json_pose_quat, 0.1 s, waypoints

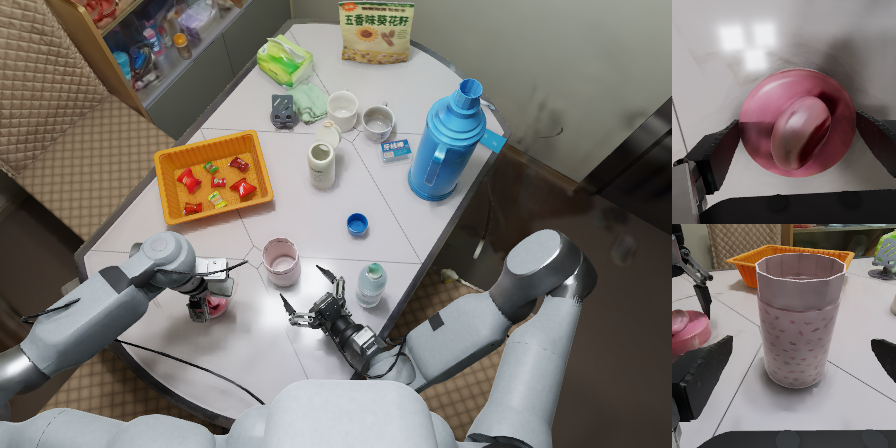R 356 97 94, 71 64 -29, 67 -74 0, 100. L 325 303 18, 0 0 -100, -100 0 0, 84. Camera 76 17 1147, 37 0 -93, 3 -100 1
{"right": {"position": [0.356, 0.097, 0.094], "rotation": [0.212, -0.750, -0.289, -0.556], "gripper": 0.100}, "left": {"position": [0.325, 0.303, 0.018], "rotation": [0.000, 0.708, -0.706, 0.000], "gripper": 0.084}}

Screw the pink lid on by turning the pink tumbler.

{"right": {"position": [0.372, 0.112, 0.088], "rotation": [0.214, -0.751, -0.288, -0.555]}, "left": {"position": [0.330, 0.296, 0.049], "rotation": [-0.002, 0.708, -0.706, 0.000], "gripper": 0.080}}
